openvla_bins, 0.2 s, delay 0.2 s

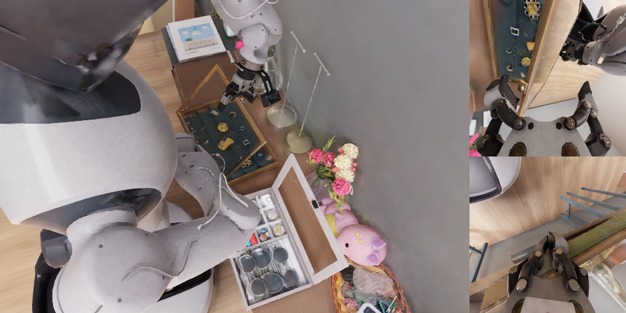R -166 20 1132, -6 14 99, -14 -98 13, 0. L -6 -162 982, -32 69 65, -59 39 -71, 121. Camera 978, 0 -51 -86

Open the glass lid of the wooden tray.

128 128 128 128 128 128 1 129 128 129 128 128 128 255
